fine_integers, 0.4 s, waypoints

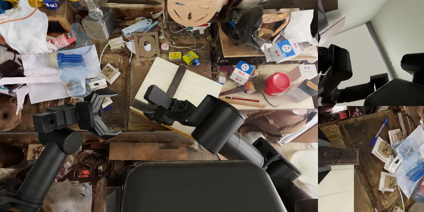R 341 69 96, 29 61 -74, 90 -43 0, 32. L 275 143 289, -11 -91 40, -90 -8 -42, 96. Camera 151 37 792, 28 0 -96, 0 -100 0
34132,6934,9638,-22079,-13987,-8532,3193,27491,14281,28884,6318,-11867,16806,9619

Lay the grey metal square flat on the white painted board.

34314,6733,6589,-22177,-13996,-8476,0,27490,14281,28883,6309,-11886,16799,9540
